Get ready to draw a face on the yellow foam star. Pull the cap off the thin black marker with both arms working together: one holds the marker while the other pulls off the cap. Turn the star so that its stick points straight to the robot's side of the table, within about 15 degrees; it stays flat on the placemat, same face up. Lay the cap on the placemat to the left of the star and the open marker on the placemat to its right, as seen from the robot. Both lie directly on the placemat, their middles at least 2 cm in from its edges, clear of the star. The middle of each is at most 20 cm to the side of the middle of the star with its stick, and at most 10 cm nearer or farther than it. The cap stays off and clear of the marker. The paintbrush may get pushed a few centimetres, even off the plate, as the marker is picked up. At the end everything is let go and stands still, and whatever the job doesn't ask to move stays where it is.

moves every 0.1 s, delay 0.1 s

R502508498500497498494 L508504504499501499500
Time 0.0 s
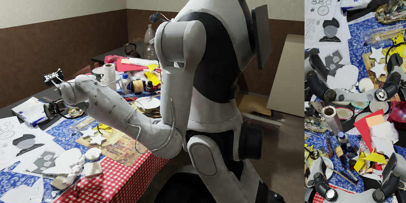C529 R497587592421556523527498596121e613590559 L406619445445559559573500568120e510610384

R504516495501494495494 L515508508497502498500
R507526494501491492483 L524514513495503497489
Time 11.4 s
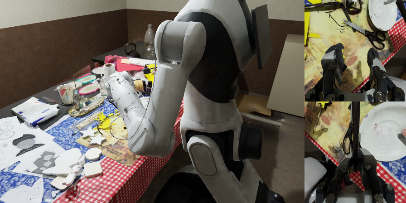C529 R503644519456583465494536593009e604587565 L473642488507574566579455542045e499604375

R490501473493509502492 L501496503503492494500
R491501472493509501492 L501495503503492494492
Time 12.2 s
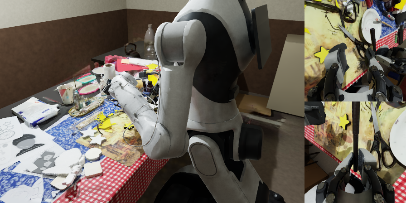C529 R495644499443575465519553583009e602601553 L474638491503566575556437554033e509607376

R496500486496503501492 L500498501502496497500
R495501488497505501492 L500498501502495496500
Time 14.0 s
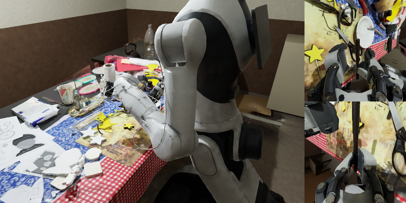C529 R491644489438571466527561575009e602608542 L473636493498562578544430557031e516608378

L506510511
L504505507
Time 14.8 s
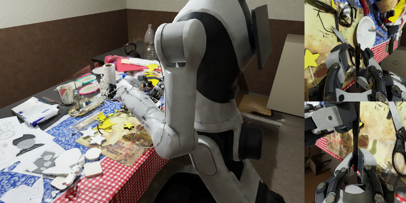C529 R491644489438571466527561575009e602608542 L475641498498562578543430557028e516610381

L503503504
L502501503500500500472
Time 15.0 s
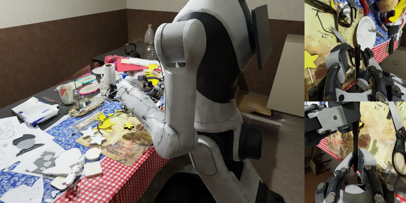C529 R491644489438571466527561575009e602608542 L476642499498562578543430557028e516610382

L501501501500500500472
L501500501500501500484
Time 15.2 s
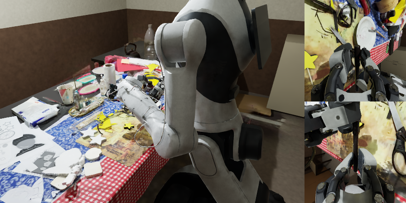C529 R491645489438571466527561575009e602608542 L476642499498562578543430557010e516610382

L501501500500501500490
L501501500500500500490
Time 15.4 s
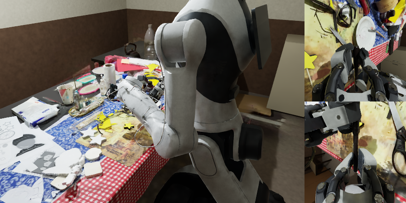C529 R491645489438571466527561575009e602608542 L476642499498562578544430557010e516610382

L500501500500500500490
hold
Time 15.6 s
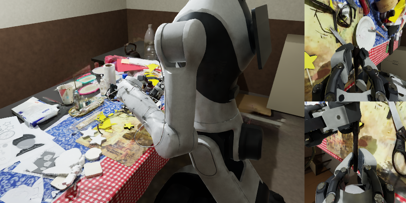C529 R491645489438571466528560575009e602608542 L476642499498562578544430557010e516610382

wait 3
R501500499 L498500501
L497499502
R504501497 L491498505
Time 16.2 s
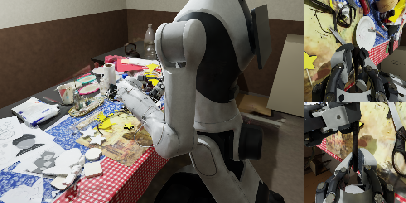C529 R491645489438571466528560575009e602608542 L476642499499562578544430556010e516610383

R506501496 L486497508
R506501496 L488497506
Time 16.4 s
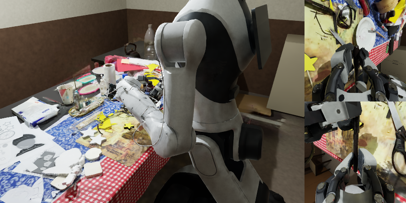C529 R492645488438571466528561575009e603608542 L473642501499562578544430557010e514610384

R504500497 L490497505
R504501497e506501493 L491497505
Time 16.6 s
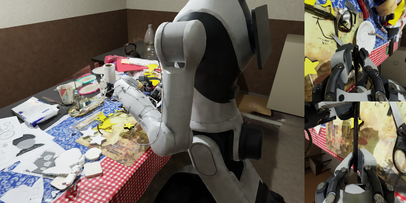C529 R493645488438571466528561575009e604608541 L472641501499562578544430556010e512611385

R504500497e506501492 L491497505
R504500497 L493497504
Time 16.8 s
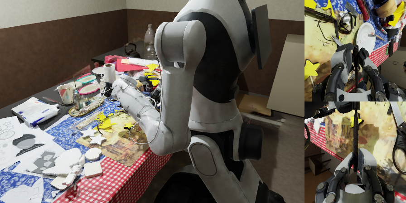C529 R494645488438571466528560575009e605608540 L470641502499563578544430557010e511611387

R503500498 L493497503
R503500498 L493497504
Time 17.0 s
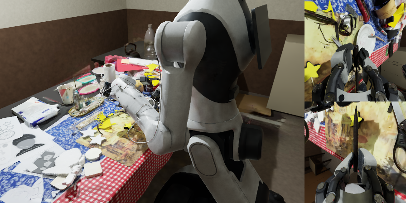C529 R495645487438571466528561575009e605608540 L469641503499563578544430557010e510611387

R502500499 L493497504
L496497503
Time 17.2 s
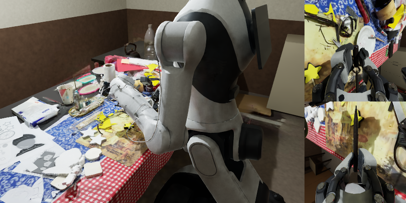C529 R495645487438571466528561575009e606608539 L467641504499563578544430557010e509611388

L498498501
Re503501496
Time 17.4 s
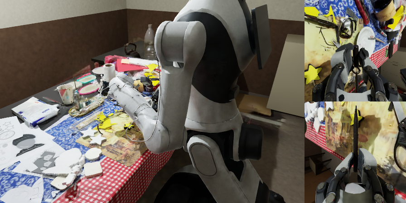C529 R495645487438571466528561575009e606608539 L467640504498563578544430557010e509611388

Re503501496
hold
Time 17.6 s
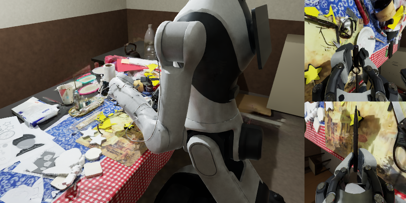C529 R495646487438571466528560575009e606608539 L467640504499562578544430557010e509611389

hold
hold
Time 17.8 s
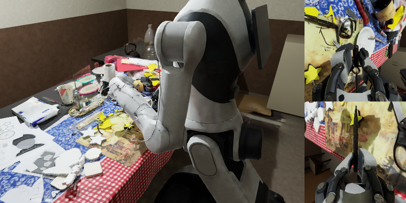C529 R495646487438571466528560575009e606608539 L467640504499562578544430557010e509611388

R501502499503498499492 L500503492496500501490
R501505500506496497492 L499506484492500502490
R501508499509494495492 L499511474488500505490
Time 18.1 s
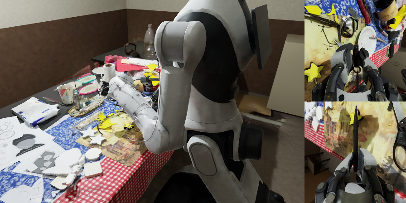C529 R496646487440573467527557578009e604609540 L467642500498567574544434561010e508611387

R500511501512493493492 L500513469486501506490
R500508500509494495492 L502510476490501504490
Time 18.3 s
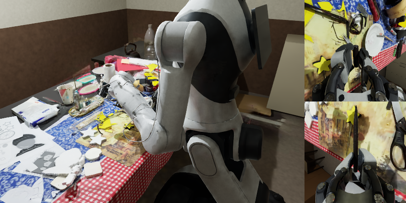C529 R496649487446579470525549583009e600609542 L466644494495574567546442567010e507609384

R499507500509494496492e481505499 L501510475489501504490
R501511500511493493492e478506497 L501514468486500505490
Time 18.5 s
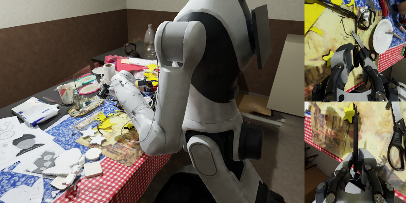C529 R496650487449582473523543588009e595609543 L466646489493579562548448571010e505608381

R500508498508494495492 L501511475489500504490
R499507500509494495492 L502511476489501504490
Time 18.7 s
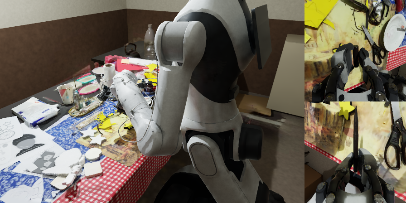C529 R497652487453585476520536591009e591610543 L466648484490583554549456576010e503607378

R501510501511493493492 L501513470486501505490
R499507500509494496492e480503497 L500510475489501504490
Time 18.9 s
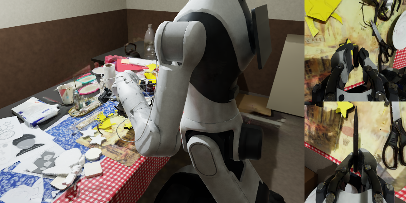C529 R497654487459589481517528594009e586610543 L466651477488588545550466580010e501605376

R498507501509495496492e481503495 L501510476489501504490
R501510499511494493492 L500512469486501505490
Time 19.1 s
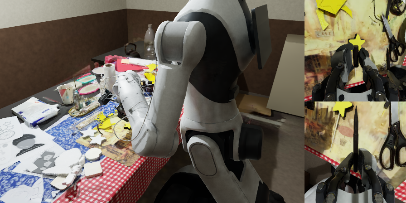C529 R497655487462591485514522597009e582610543 L466653473486591539551473582010e499603374

R500508500509494495492 L501510476489501504490
R499506500509494495492 L500510478490501504490
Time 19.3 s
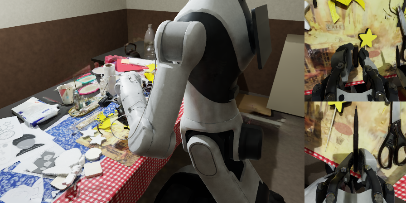C529 R497656487466593490511515598009e577610543 L466655467483594531551482584010e497602373

R500508501510494494492 L500511475488501504490
R498506500509494496492 L500510478489500504490
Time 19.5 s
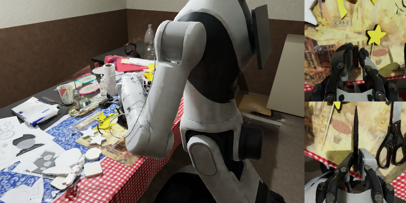C529 R498658487470595495507507600009e572609544 L466657462481596522552490585010e495601372

R499510502506497497492 L501512487494500503490
R499514503504498499492 L501515492497501501490
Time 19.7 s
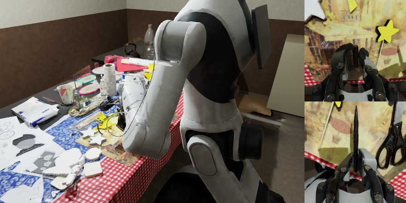C529 R498660487472596499504503600009e568607545 L466659459479596518552495585010e494600371

R500515501 L501515493e511504500
R502513499 L501512494498500500490e511505500
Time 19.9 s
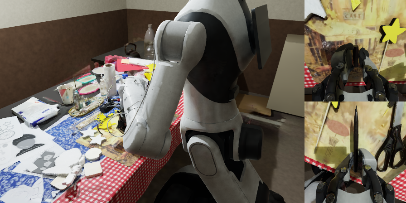C529 R497662487472596500503501600009e567607545 L466662458479596517553497585010e496601371

R502510499501500498492 L501510495
R502509499 L501508496498500500490
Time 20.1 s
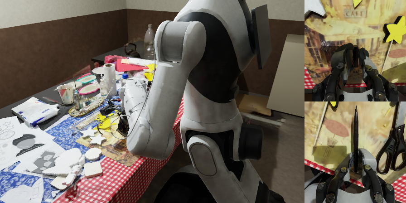C529 R498664487473596500504501600009e567608544 L466664457478596516552498585010e497601371

R501508499 L501508497
R500508500 L501508497
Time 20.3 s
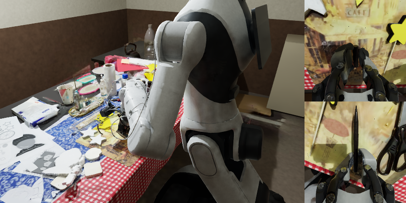C529 R498666487473596501504500600009e567608544 L466665457478597515552499586010e498601371

R501508499501499499492 L501507497
R501506500 L501506497499501501490
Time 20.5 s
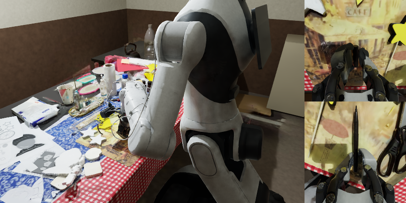C529 R498667487474596501503500600009e567608543 L467666456478597515552499585010e498601371

R501503500e505504495 L500503498e506503501
Re505504495 L501502499e506503501
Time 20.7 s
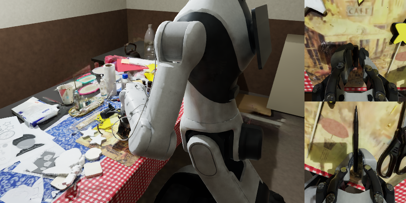C529 R498667487474596501502499600009e568609543 L466667456477596514553500585010e499602371

L502501499
hold
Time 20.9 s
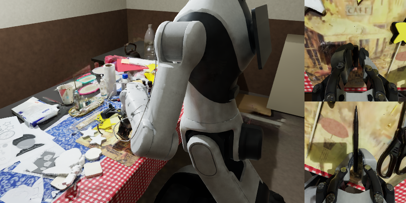C529 R498668487474597501502500600009e569609542 L467667456478596514553499585010e500602371

hold
R500501500500500500515 L500501500500500500518
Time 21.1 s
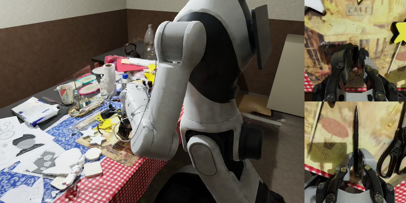C529 R498668487474597501503500600009e569609542 L467667456478596514552500585010e500602371

R500501500500500500515 L500500500500500500518
R500501500500500500512 L500500500500500500515
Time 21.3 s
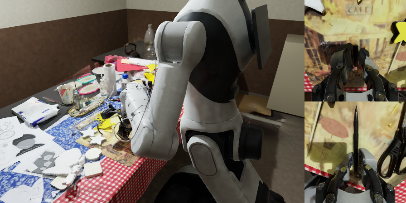C529 R498668487474597501503500600020e569609542 L467667456478596514553499585025e500602371

hold
hold
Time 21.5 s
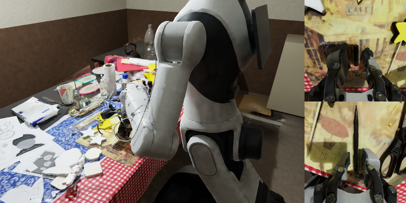C529 R498668487474597501503500600022e569609542 L467667456478596514552500585027e500602371

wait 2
R500491500500500502500 L500492500501500501500
R500483500500500503500 L500483500501500502500
